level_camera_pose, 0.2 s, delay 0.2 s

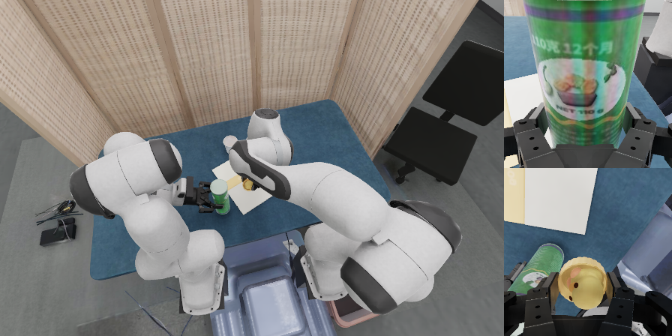R -24 862 446, -17 97 -17, 70 0 -71, 44. L -152 1002 444, 92 39 8, 11 -4 -99, 65. Camera 1126, -1 86 51, 100 2 0
R494715362483597483570500429044 L462751361592539508511496401065

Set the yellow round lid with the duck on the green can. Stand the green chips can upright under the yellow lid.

R493714361482597483570500428004 L463750358593535506507499400025
